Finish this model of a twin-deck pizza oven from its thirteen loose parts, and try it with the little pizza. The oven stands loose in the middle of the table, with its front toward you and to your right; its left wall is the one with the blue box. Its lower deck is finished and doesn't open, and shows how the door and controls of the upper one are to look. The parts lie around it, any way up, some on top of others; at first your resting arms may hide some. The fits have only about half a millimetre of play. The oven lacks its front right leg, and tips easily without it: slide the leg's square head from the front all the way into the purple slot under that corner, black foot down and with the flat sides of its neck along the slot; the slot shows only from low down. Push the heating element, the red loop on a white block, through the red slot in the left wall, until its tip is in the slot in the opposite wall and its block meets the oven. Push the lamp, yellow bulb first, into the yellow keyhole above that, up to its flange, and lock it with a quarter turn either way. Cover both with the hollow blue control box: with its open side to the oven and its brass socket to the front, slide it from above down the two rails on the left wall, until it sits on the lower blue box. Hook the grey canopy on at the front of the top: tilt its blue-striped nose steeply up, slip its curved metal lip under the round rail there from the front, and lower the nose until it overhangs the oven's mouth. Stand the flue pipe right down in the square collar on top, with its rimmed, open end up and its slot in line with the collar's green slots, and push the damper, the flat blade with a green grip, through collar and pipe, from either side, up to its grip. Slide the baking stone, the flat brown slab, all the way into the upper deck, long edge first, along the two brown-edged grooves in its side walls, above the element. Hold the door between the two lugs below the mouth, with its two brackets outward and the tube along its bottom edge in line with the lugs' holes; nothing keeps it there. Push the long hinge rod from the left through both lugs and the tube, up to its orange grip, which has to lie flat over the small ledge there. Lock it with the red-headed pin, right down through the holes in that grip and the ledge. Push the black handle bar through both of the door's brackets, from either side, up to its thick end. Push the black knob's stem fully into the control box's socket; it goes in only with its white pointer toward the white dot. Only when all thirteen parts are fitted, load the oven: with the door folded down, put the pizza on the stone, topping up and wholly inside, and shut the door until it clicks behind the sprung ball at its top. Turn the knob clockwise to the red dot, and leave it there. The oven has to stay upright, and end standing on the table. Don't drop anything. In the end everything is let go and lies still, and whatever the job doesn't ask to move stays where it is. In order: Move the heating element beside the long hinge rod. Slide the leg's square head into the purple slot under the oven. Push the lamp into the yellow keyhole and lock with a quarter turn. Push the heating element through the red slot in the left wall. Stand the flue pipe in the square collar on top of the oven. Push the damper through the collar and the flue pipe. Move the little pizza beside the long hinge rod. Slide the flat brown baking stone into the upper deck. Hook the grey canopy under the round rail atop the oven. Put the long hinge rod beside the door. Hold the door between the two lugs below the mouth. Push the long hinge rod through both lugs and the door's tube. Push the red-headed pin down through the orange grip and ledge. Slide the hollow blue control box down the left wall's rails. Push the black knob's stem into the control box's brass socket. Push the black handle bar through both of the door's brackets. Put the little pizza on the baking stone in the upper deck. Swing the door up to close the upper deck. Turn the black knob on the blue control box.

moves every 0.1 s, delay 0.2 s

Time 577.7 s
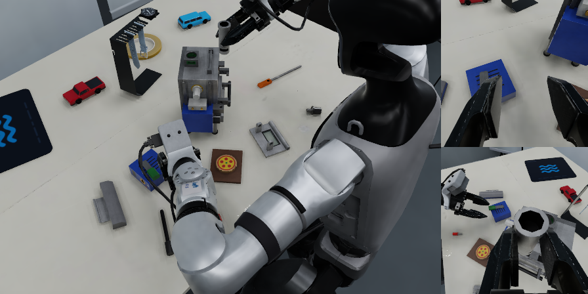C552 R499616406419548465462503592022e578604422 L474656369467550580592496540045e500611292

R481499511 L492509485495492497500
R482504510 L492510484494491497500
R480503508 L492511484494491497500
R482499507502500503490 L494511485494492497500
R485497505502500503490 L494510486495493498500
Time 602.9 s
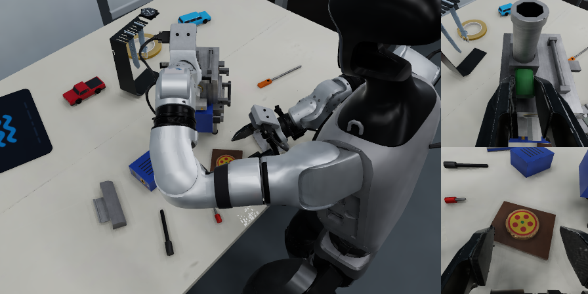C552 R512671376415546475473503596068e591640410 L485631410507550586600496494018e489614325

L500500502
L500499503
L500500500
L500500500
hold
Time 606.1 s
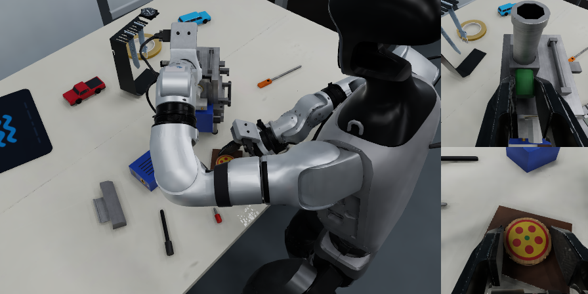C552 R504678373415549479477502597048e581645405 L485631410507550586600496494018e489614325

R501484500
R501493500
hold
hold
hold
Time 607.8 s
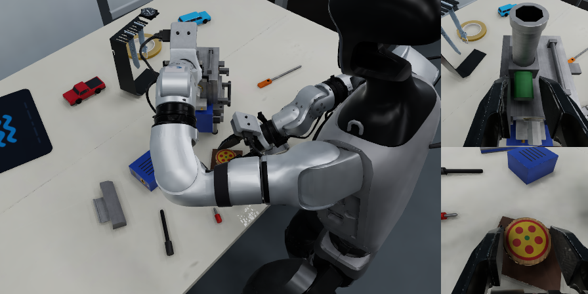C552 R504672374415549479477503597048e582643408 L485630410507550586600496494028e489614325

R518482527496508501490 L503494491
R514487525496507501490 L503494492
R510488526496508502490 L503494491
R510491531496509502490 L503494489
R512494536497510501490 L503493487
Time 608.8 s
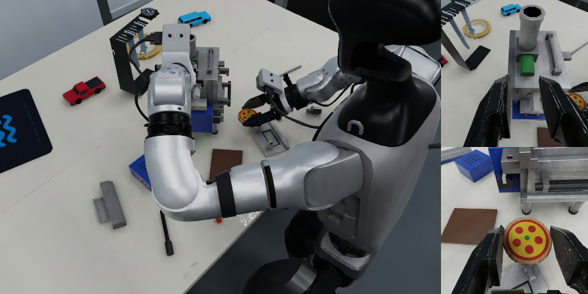C552 R517665402413548499504508600048e600631412 L483625400509550586600494493028e490611315

R513506542501512501490 L498512480504503497500
R513507542502512501490 L503512481505504498513
R515510543503512500490 L504513482506503499513
R516511543504512500490 L506514483505503500507
R516518536505513499490e505511491 L508516481506502500512
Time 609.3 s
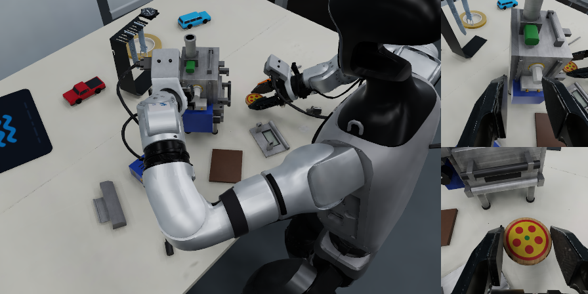C552 R522668419414548514520509598048e605630411 L481633391514547587599488491040e492612305

R516526529507514499490 L509520478506502500511
R513522520506511498490 L508514484505502500506
R508510515505506498490 L509512486505502502512
R505504507503502499490 L510517482504501502511
R503503504 L510520481503501502506
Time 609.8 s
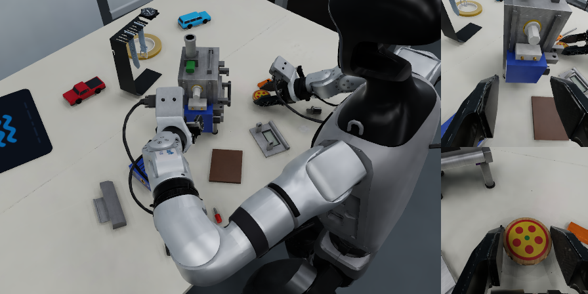C552 R527676428417548530535503594048e607633408 L484642382515541590599487490056e498613295

R503502503 L512519482503501503514
R503503503 L514523480502501503514
R503502502 L516527477500500503507
R503502502 L519527479499501504505
R502501501 L521528480498501504505e509507490
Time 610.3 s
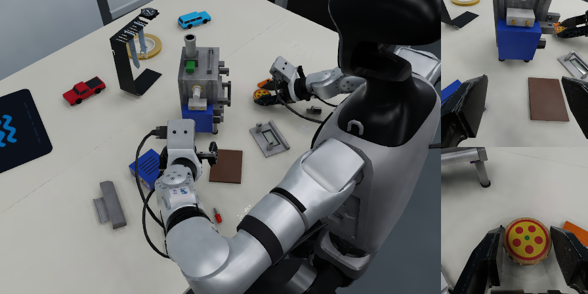C552 R527676429418548531536502593048e607634408 L489653372513541590599490491075e502612290

L522527481498501503500e509509491
L516518488499501503500
L515511495499502503500
L519514497497502501500
L521516496496501499500
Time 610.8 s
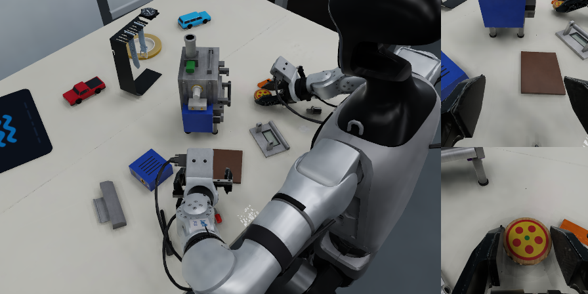C552 R528677429418548531536501593048e607634407 L494662365510543590600497491079e505615287

L519516495496501499500
L517514495497501499500
L515512496497501499500
L515511496497501499500
L515510495497501498500
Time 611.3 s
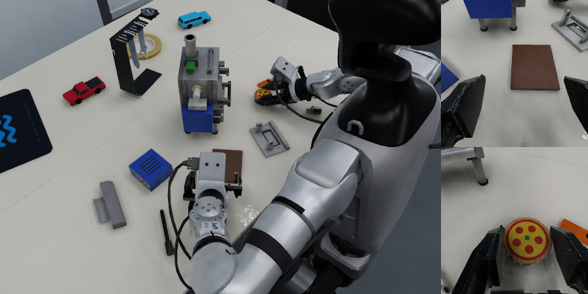C552 R528677429418548531536501593048e607634407 L499666365509546588600499491079e506617286

L515510496497501498500
L514509496497501498500
L512508496498501498500
L510505496499501498500
L509504496499501497500
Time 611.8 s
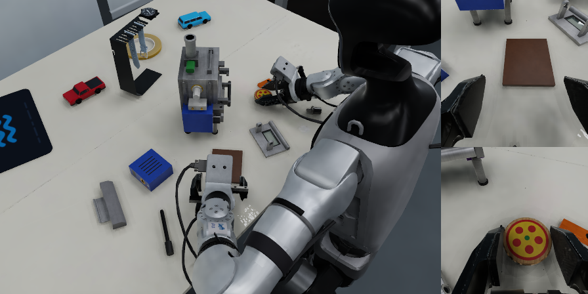C552 R528677429418548531536501593048e607634407 L502669365508548587600500491079e506619286

L508504496499501497500
L508504496498501497500
L507504496498501497500
L506503497
L504502498
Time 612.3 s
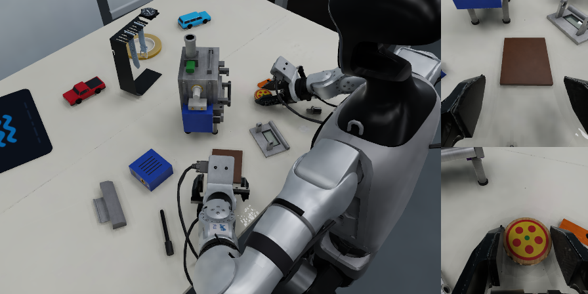C552 R528677430418548531536501593048e607634407 L503669365509548587600499490079e506619286

L503501499
hold
hold
hold
hold
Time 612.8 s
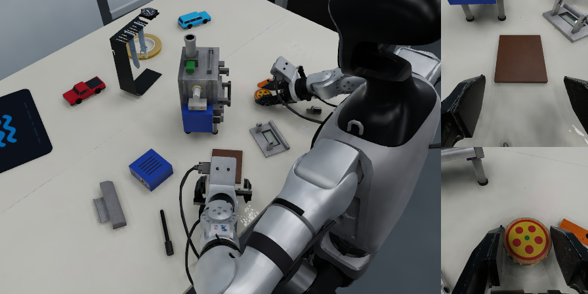C552 R528677430418548531536501593048e607634407 L504670364511549587599497489079e506619286

R500503500
R499506500
R499507499
R499507497
R499505498
R499505498
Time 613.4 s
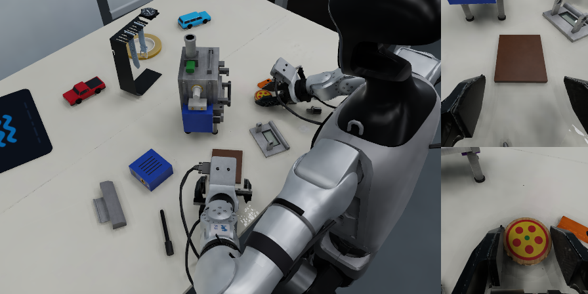C552 R528678430418548532537501593048e607635407 L504670364511549587599497489079e506619286

R498505497
R498505497
R498505497
R498503498
R499503497
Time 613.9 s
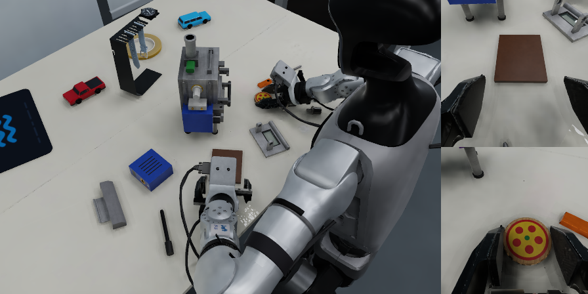C552 R528680430418547532537501593048e606636406 L504670364511549587599497489079e506619286

R499503497
R499503497
R500503497
R500503497
R500500500500500500490
hold
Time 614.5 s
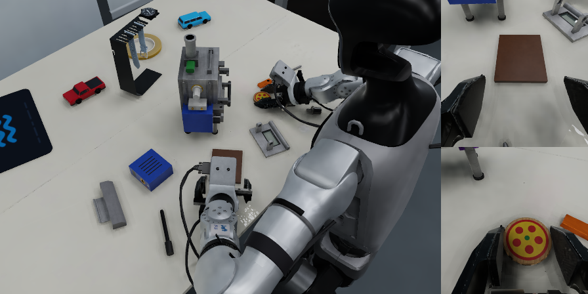C552 R527680430418547532537501593048e606636406 L504670364511549587599497489079e506620286

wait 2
L500505506
L500510512
L499514515
L498517514
L499516512
L499514511
L499511508
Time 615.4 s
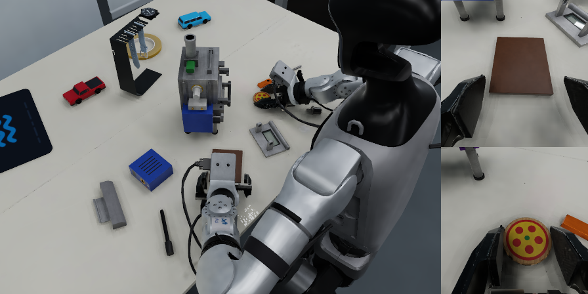C552 R527680430418547532537501593048e606636406 L504674371511548587599495490079e507627289

L498507507
L498504504
L499502503
L499501502
L499500502
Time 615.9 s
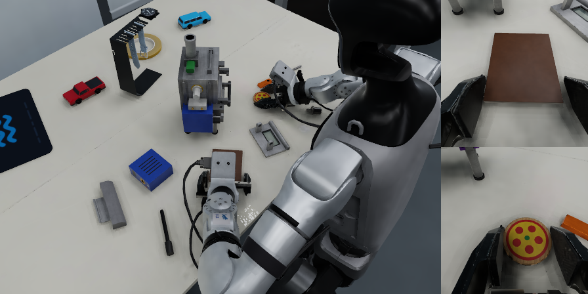C552 R527680430418547532537501593048e606636406 L504678373511549587599495490079e507631291

L499500502501500502460
L499500502501500502460
L499500501500500501460
L499500500500500501460
L499500500500500501460
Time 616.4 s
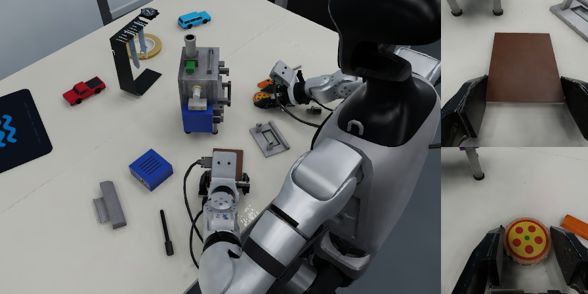C552 R527680430418547532537501593048e606636406 L505678373511548587599497489072e507631291

L499497500
L499494500
L500485500
L500477501
L501479503
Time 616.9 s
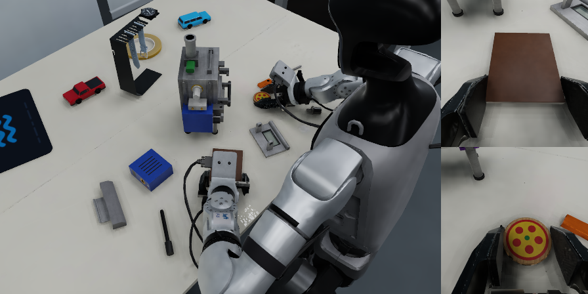C552 R527680430418547532537501593048e606636406 L504677373510551586599499489072e506630291

L502487504502500498490
L502493504
L501495503
L500494503
L500494503
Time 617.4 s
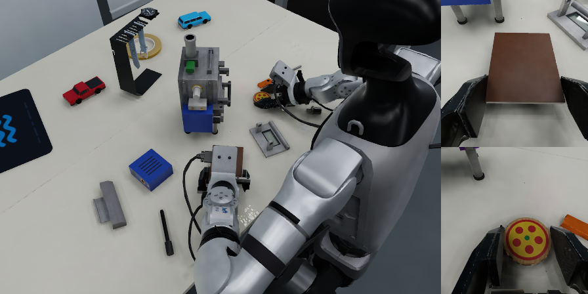C552 R527680430418547532537501593048e606636406 L505673373511551586599498489072e505627290

L500495503
L500497502
hold
hold
hold
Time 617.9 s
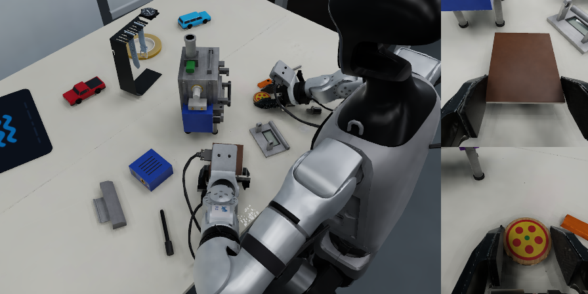C552 R527680430418547532537501593048e606636406 L504672373511549586599498489072e505627290

hold
R500500500500500500514
R500500500500500500514
R500500500500500500511
hold
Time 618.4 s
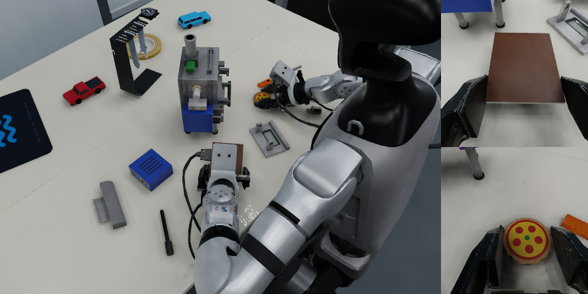C552 R528680430418547532537501593059e606636406 L504672373511549586599498489072e505627290

hold
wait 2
R502497499 L494497495504499499490
R504495497 L488494491508498499490
R509490495 L483488491513497499490
R511485494 L481483494517496499490
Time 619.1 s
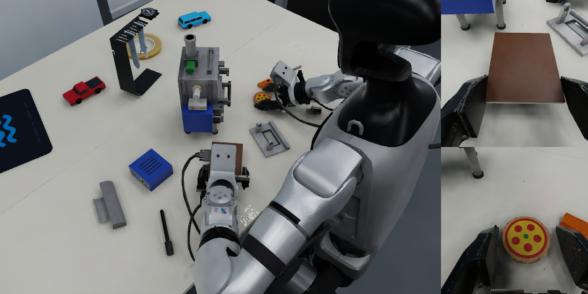C552 R529680430418548532536500593060e607634406 L503671372510546588599497490072e506627289

R515478492 L480477497520496499490
R516474491500500503500 L480475499521495499490
R500470485499498505500 L480473501522495499490
R483468481497496508500 L481473502522495498490
R475467476495494509500 L482473502521495498490
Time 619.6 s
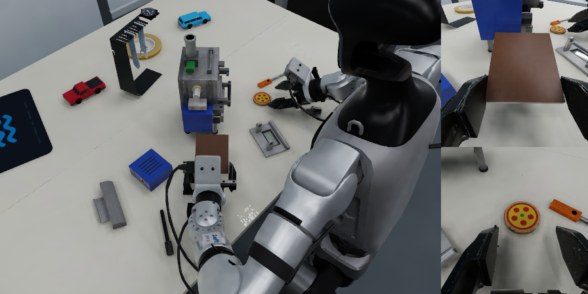C552 R536673426419549531536500593060e613628406 L495661370505518598600497496072e509629288

R476468473495494508500 L483473502520495498490
R477469472495493507491 L485474503519495499490
R478470472495493507491 L486477503517495499490
R481474475495494506495 L489481503514496499490
R481474475495494506491 L490481503514497499490
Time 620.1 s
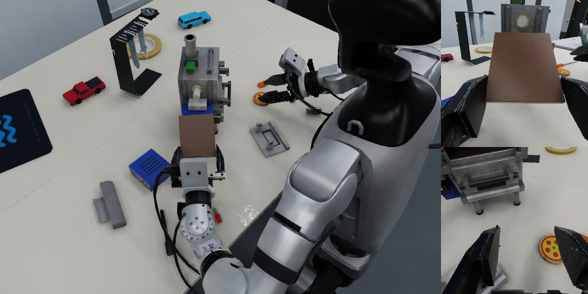C552 R526659415411540520526510596052e611626409 L488649371498487599600494502072e512636290

R481473474494494507491 L491480504514497499490
R482475474494494506495 L491481504514497498490
R483475474494494506490 L492481504514497498490
R482475473495494506491 L492481504514497498490
R483477474495494505495 L493482504513497499490
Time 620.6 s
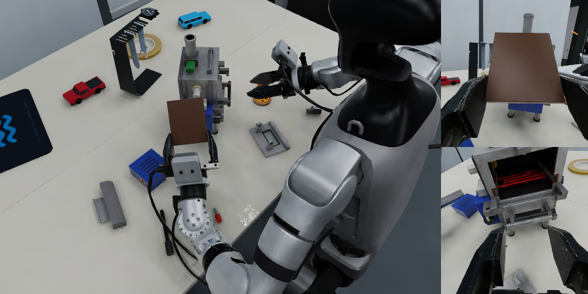C552 R517647406406532510516518597039e605628412 L484641372493466594600491505072e513642295

R481472471494493506490 L493478506516496499490
R478468467493492506490 L493473508518496498490
R476465463493491507493 L498468510520495498490
R476466463493491506500 L503467511520496498490e508517526
R482474472494493504500 L505479508513497500490e508512518
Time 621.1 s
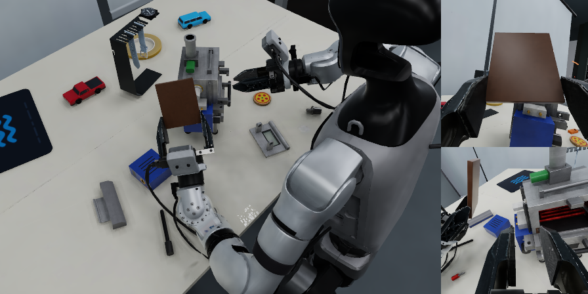C552 R507632393402520497503527596025e593631415 L481630374485443581599487509072e514647301

R488484483496496501500 L506489505505500502490
R492491491498499500500 L504497503
R493491492498499501500 L505498503
R494492494 L505499503
R494493495499499501500 L505499503
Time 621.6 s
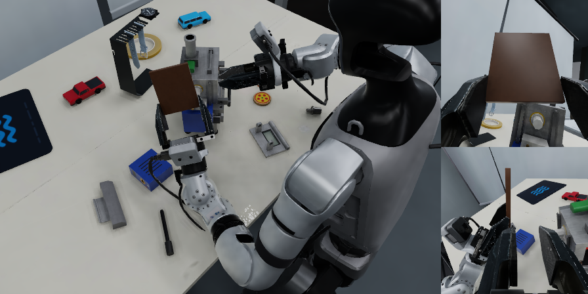C552 R502623384402514489494532595024e580632416 L481625375481434573598484511072e516651306

R495494495 L504499502
R495494495499498501500 L504500502
R495493495 L503500502
R495494496
R497496497
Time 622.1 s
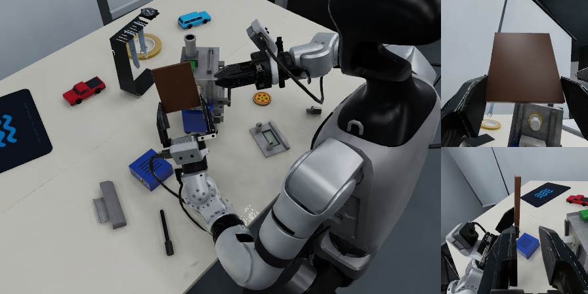C552 R500621382402513488493533594024e577631416 L482625376483434573598485510072e516651307

R498499499
R499499499
R498498499
R498498499
hold
